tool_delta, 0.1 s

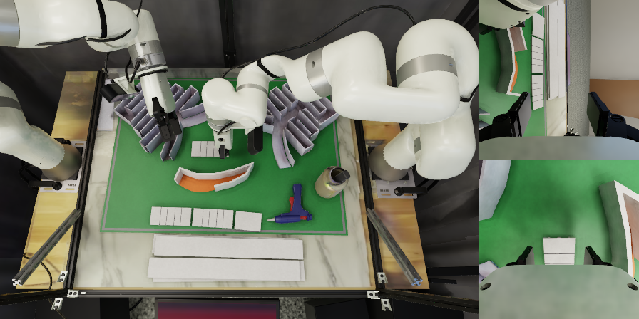R -54 907 384, 0 100 0, -3 0 -100, 68. L -181 740 335, 24 56 -79, -2 -81 -58, 69. Camera 970, -1 94 34, 100 1 0

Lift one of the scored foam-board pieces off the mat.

R500500503500501500501 L498500501499501498501
